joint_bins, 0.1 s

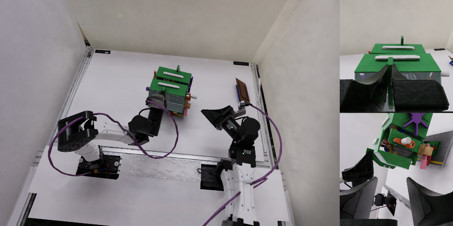R joints -5 26 24 -6 -42 59, 215 -186 244, 78 61 -10, 20 -40 -90, 56. L joints -69 92 40 81 -57 25, 280 12 279, 95 -13 28, -14 -99 1, 8. Camera -161 -50 922, 47 3 -88, 10 -99 2

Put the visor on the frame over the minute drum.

128 128 128 128 128 128 163 128 128 128 129 128 128 0
